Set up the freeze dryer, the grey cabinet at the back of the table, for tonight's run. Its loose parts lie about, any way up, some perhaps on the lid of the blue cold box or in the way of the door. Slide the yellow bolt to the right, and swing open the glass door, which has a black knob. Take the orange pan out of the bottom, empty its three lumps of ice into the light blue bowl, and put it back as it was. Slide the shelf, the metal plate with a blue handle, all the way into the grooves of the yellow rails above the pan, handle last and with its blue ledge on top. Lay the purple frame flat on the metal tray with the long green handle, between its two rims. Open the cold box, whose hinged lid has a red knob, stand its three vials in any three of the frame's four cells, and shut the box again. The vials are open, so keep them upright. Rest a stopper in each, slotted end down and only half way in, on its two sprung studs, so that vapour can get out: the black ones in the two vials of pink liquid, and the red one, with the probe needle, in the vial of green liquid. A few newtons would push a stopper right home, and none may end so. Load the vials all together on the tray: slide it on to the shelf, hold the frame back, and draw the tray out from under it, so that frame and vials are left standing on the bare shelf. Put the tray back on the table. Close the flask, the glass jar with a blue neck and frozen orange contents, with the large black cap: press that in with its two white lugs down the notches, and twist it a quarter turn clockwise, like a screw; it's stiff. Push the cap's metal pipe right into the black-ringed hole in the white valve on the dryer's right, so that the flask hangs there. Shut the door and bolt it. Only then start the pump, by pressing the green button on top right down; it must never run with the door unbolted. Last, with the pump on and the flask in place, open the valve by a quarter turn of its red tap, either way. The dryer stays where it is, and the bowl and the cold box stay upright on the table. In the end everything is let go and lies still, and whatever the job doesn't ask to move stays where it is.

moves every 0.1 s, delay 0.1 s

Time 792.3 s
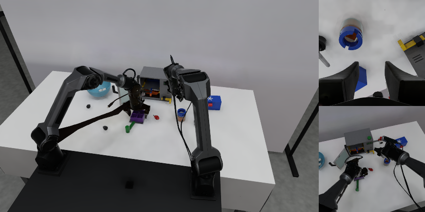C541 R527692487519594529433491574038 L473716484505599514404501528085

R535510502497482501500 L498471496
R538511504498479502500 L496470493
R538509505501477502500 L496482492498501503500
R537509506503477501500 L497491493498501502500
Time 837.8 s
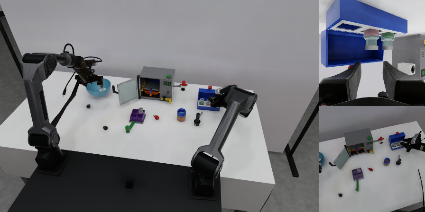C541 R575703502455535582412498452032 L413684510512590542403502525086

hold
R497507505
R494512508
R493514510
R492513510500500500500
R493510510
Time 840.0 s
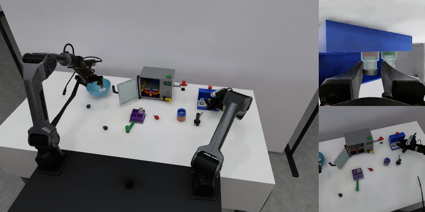C541 R571711507454536582412498452023 L413684510512590542403502525086

R500500500501500500488
R500500500501500500488
R500500500500499500494
R500500500500499500494
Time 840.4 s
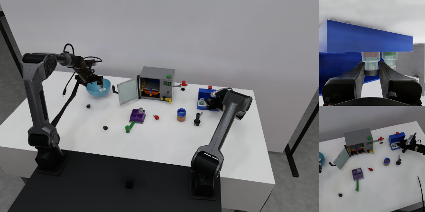C541 R572711508455535582412499452022 L413684510512590542403502525086

R500500499500500501494
R499500499500500500504
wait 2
R500497501
R500495503
R500492503
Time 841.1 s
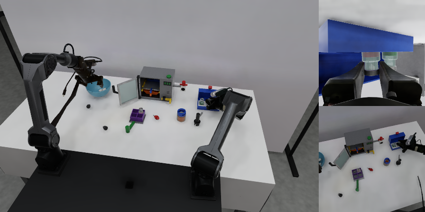C541 R572711508455535582412499452022 L413684510512590542403502525086

R500488503
R500485503
R501482503
R501482502
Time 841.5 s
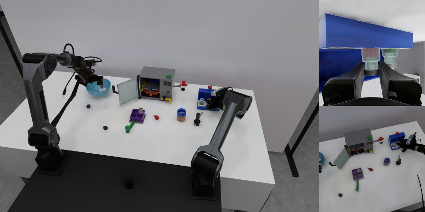C541 R571709508454535582412498452022 L413684510512590542403502525086

R501482502
R501480502
R501479502
R500479501
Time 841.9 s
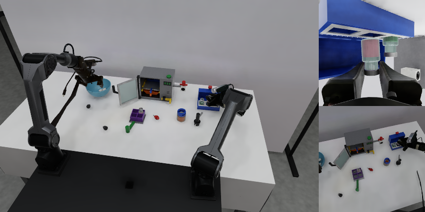C541 R572704509454535582412498452022 L413684510512590542403502525086

R500480500
R490477498499498499500
R481473497499496499500
R470473495500493499500
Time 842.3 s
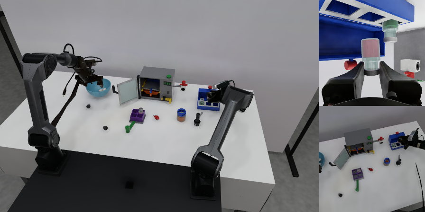C541 R570698508453535581413498450022 L413684510512590542403502525086

R463475494500491499500
R459476493500490500500
R468482494500492500500
R467480493500492500500
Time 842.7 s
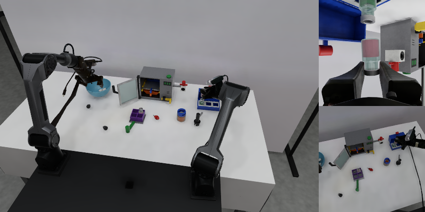C541 R559691507446536576418499443022 L413684510512590542403502525086

R465479493501491500500
R460476492501490501500
R467480493501492501500
R466480492500492501500
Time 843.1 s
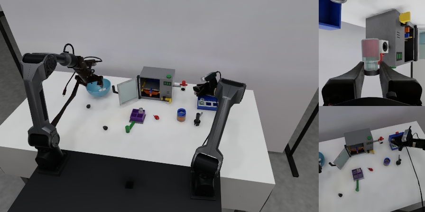C541 R548686505440535571423499436022 L413684510512590542403502525086

R465479492500491500500
R460476491500490500500
R467480493501492500500
R465481492500491500500
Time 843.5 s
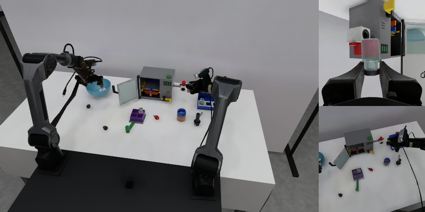C541 R537680503434536566429499429022 L413684510512590542403502525086

R463482491500491501500
R459481490500490501500
R467483492501492500500
R465489492500491500500
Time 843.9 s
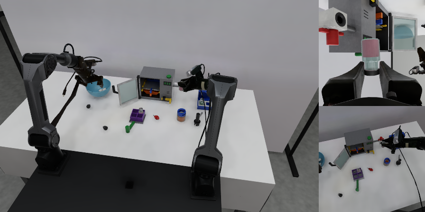C541 R526676501428536559436499423022 L413684510512590542403502525086

R462494491500490500500
R457496491500489500500
R465496493501491500500
R466502494501492501500
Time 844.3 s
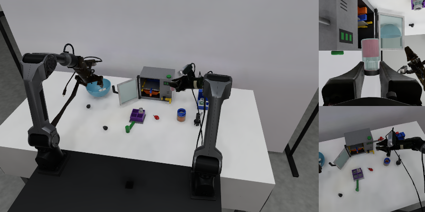C541 R514676499422536551444498417022 L413684510512590542403502525086

R464508494501491501500
R462513494501491500500
R469510495501492500500
R468510495502492501500
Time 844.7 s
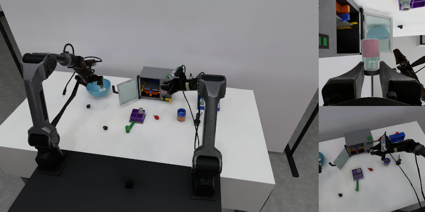C541 R503680496418537544452498412022 L413684510512590542403502525086

R466512496502492501500
R463515496502491501500
R470511497502493501500
R468511496502492501500
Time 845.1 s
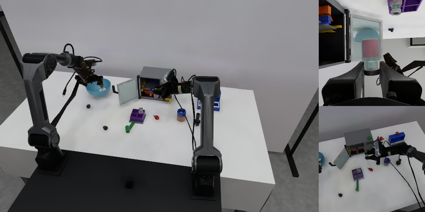C541 R492686494414537536460498408022 L413684510512590542403502525086

R465512495502492501500
R462514495501491501500
R470510496501493501500
R468511495501493501500
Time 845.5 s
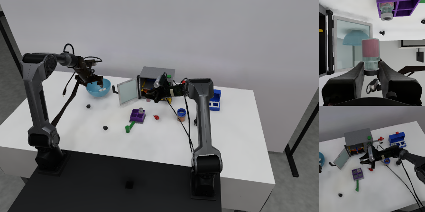C541 R482692492412537529468498405022 L413684510512590542403502525086

R467512495501492501500
R467513496501492501500
R473509496501493501500
R478508496502495499500
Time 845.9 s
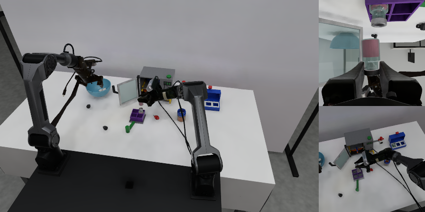C541 R472697491410537522476499403022 L413684510512590542403502525086

R482507496503496498500
R485508498504496496500
R488508499504497495500
R491507501504498496500
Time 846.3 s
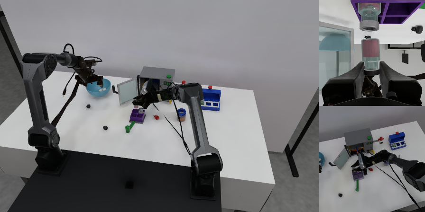C541 R467700489409538518480501402022 L413684510512590542403502525086

R495507501505500494500
R496508501507500493500
R498509501508501491500
R498508501508500490500
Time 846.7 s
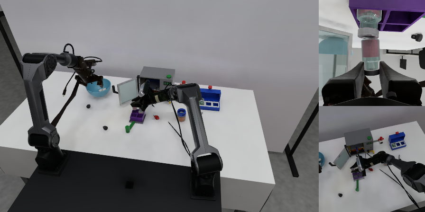C541 R465703489412542520481506402022 L413684510512590542403502525086

R498505501507500491500
R498501501505500494500
R500498501504500497500
R500497501503500498500
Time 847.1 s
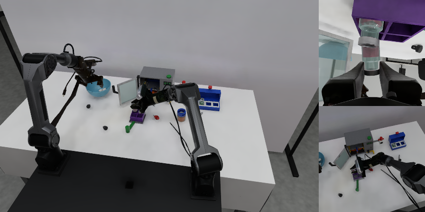C541 R464705488414547521482512402022 L413684510512590542403502525086

R501496502
R501496502
R500496502
hold
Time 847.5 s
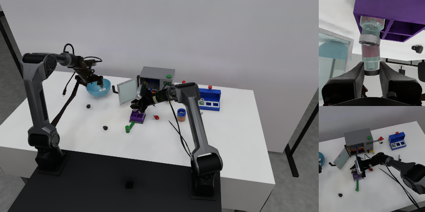C541 R465704489415548522482514403022 L413684510512590542403502525086

hold
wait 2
R500502500
R500503500
R500505500
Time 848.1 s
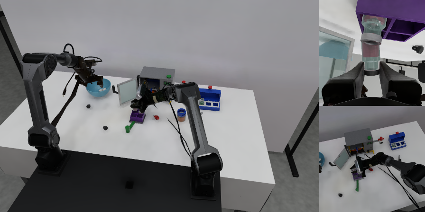C541 R465704489415548522483515403022 L413684510512590542403502525086

R500506500
R500508500
R500509500
R499509499
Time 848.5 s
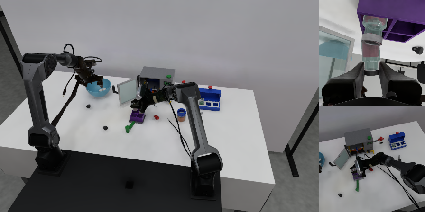C541 R465705489415548522483516403022 L413684510512590542403502525086

R498507499
R497505498
R496505497
R498507498497501502500
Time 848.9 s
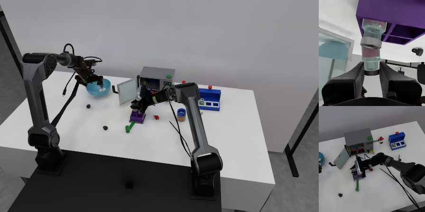C541 R464706489415548522483516403022 L413684510512590542403502525086

R500507500497501503500
R503506502494501507500
R505505503492501510500
R507506504489500513500
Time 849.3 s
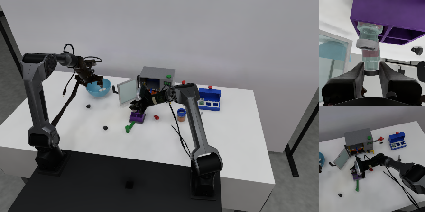C541 R464706489413545521483512402022 L413684510512590542403502525086

R508506504488500515500
R506505503490500512500
R504505501493501507500
R502502500496501504500
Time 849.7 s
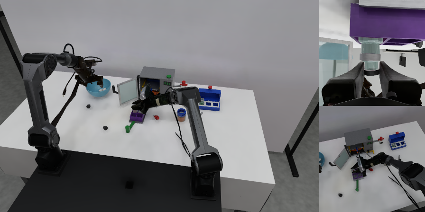C541 R466708489409538518481501402022 L413684510512590542403502525086

R501498501498500503500
R501498500499500503500
R501498500499500503500
hold
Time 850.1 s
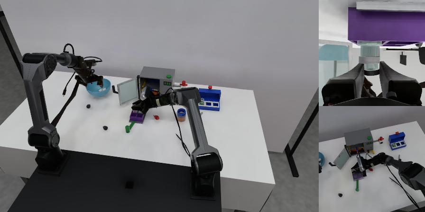C541 R466708489408536517481500402022 L413684510512590542403502525086

hold
hold
hold
hold
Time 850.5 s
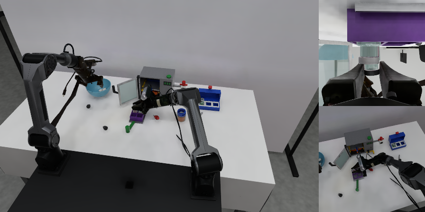C541 R466708490408535517481499402022 L413684510512590542403502525086

hold
R500504500
R500507500
R500509499
R500510499
R499508497
R498506495
